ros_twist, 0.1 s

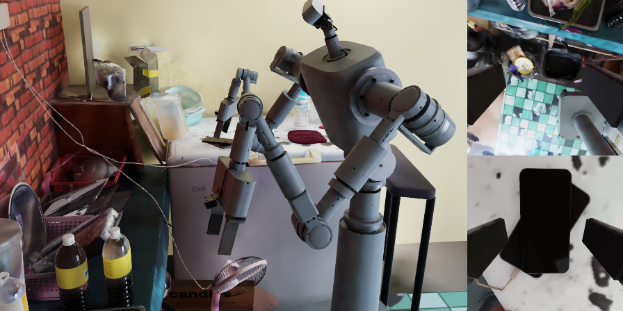R 254 -825 207, 23 -19 -95, -62 -78 1, 88. L 603 413 357, 24 1 -97, 0 -100 -1, 88. Base. Head -29 49. Camera 868 1394 930, -27 -90 -34, -96 29 0

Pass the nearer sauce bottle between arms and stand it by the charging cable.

right_twist: {linear: {x: 0.000, y: 0.000, z: 0.000}, angular: {x: 0.00, y: 0.00, z: 0.00}}
right_gripper: {position: 0.088}
left_twist: {linear: {x: 0.094, y: -0.060, z: -0.021}, angular: {x: -0.02, y: -0.20, z: -0.19}}
left_gripper: {position: 0.088}
cmd_vel: {linear: {x: 0.000, y: 0.000}, angular: {z: 0.00}}
head: {pan: 0.00, tilt: 0.00}
